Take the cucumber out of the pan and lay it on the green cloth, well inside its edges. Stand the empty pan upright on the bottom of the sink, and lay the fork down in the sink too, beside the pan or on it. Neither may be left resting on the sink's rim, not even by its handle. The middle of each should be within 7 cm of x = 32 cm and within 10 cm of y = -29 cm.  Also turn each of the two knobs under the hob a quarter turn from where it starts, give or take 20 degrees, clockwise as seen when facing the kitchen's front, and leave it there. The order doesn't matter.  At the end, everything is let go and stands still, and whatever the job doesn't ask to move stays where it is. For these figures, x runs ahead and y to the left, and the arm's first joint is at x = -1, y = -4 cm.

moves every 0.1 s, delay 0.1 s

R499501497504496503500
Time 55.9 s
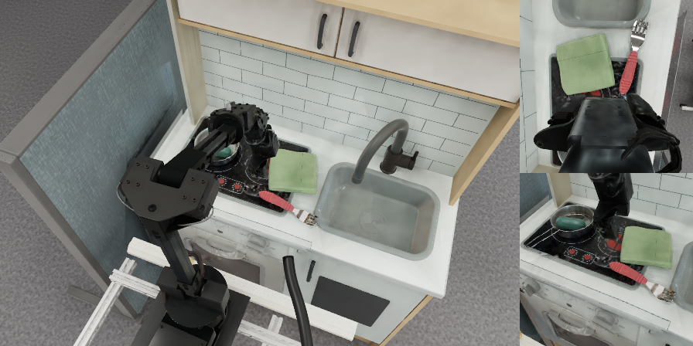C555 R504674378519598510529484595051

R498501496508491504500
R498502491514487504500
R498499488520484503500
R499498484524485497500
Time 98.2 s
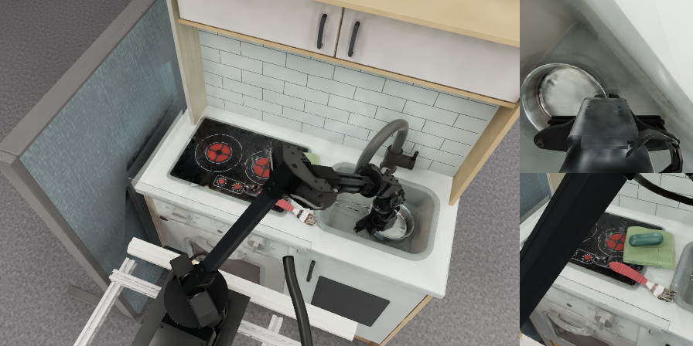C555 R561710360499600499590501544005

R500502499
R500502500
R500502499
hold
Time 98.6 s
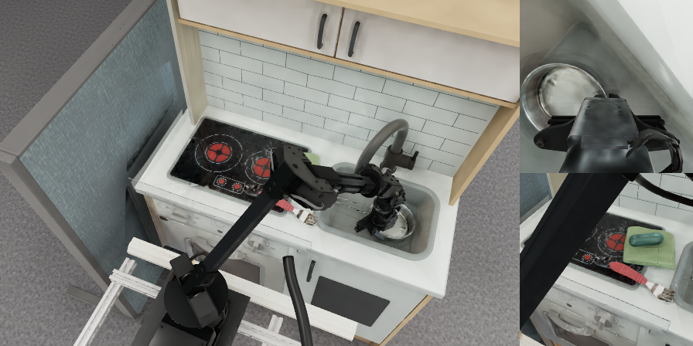C555 R562710360500600500590500544005

hold
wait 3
R500501500500500500516
R500501500500500500516
R500500500500500500512
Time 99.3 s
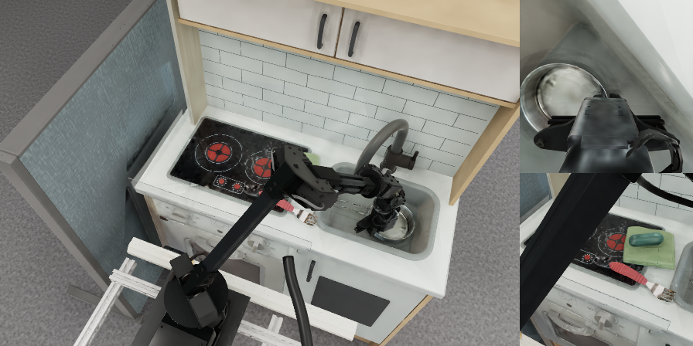C555 R562711359499600499590501544013

R501496501
R501496502
R501497502
R501497501
R501484501
R501471501
R495459499500497500500
R492445498501494499500
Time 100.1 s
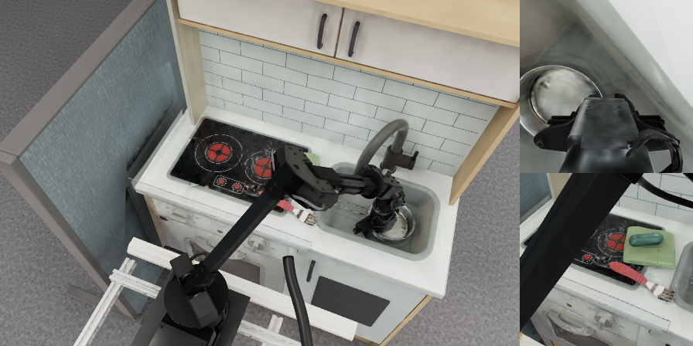C555 R561708359497600498590504544020

R477450492501490498500
R459464485501488498500
R449473488501486498514
R448474493501485497514
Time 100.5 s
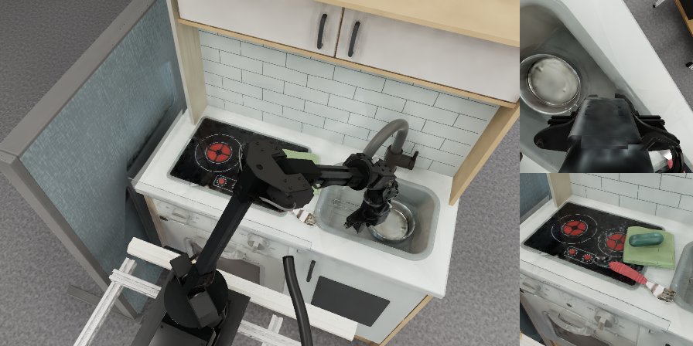C555 R550694354495600498585505552022

R447481509501483497508
R447487520501481497500
R446494528501478498500
R446498529501476498500
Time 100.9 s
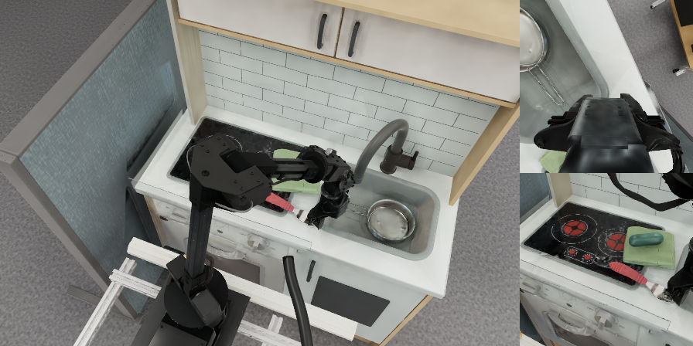C555 R530690357496600498574504568033

R455500526501478498500
R463500522501481499500
R479498513501489499500
R491496505501494499500
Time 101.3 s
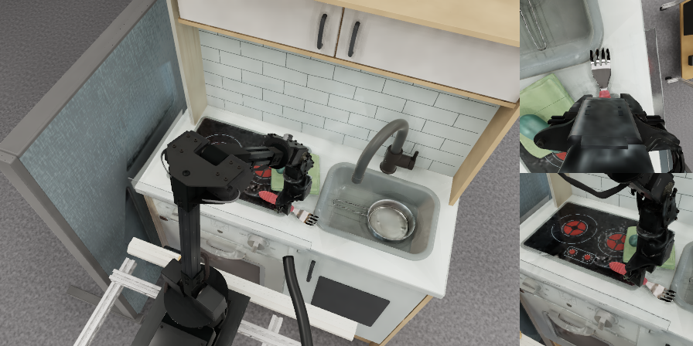C555 R515691365497600497556504583033

R497496501501498498500
R499496501
R499496501
R500496500
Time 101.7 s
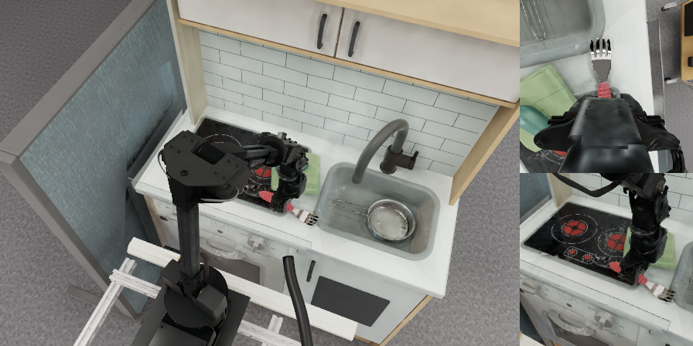C555 R513691366497600498554504584033

R500497500
hold
hold
hold
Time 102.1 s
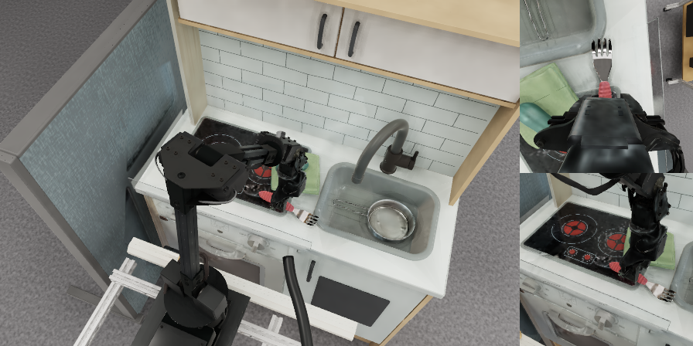C555 R513690366498600499554502584033

hold
R500505500
R500510500
R500513499
R499516499
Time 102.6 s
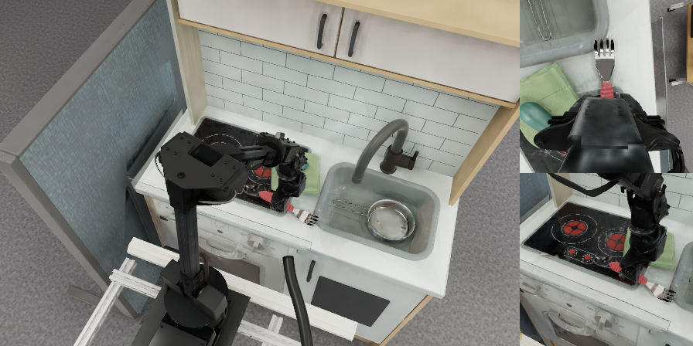C555 R514691367500600501553499584033

R499516499
R498519498497499502500
R498515497497499503500
R498511496497500502500
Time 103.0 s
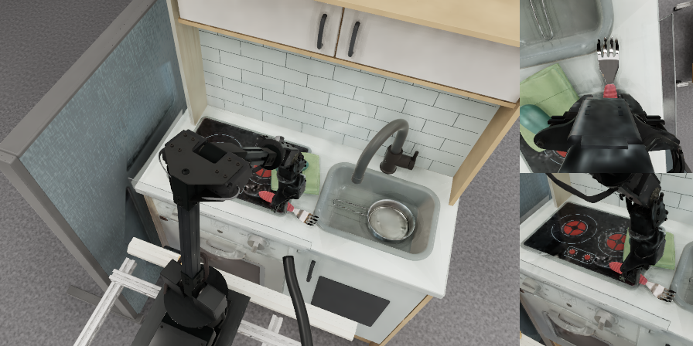C555 R514694367501600503553497585033

R498508497
R498508497498500502500
R499507497498500502500
R498507497497501502500
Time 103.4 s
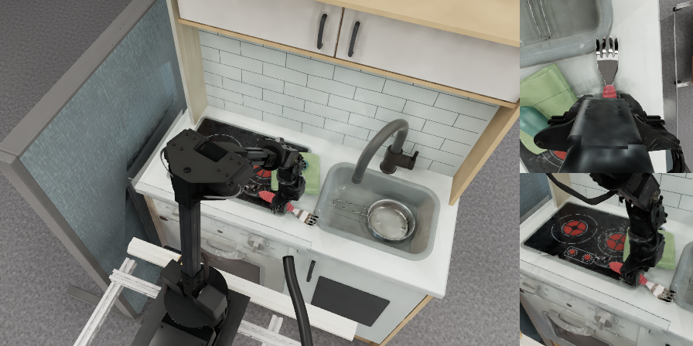C555 R514694367501600503553497585033

R499505498
R500503499
hold
hold
